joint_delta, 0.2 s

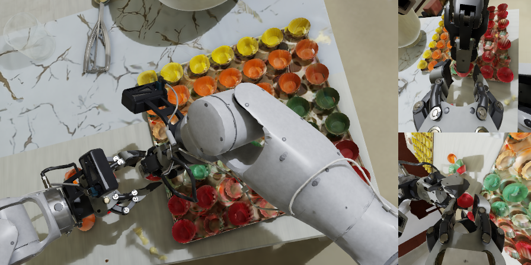R joints -64 -70 53 -102 -25 18 71, 349 42 103, 6 72 -69, 35 -66 -66, 36. L joints 86 -56 -64 -105 86 -41 -3, 348 54 94, 34 -84 -42, -94 -26 -23, 45. Camera 103 -218 874, 34 20 -92, -15 -95 -27

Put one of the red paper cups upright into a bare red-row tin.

R505510504489501505516499 L511515489489492498504505
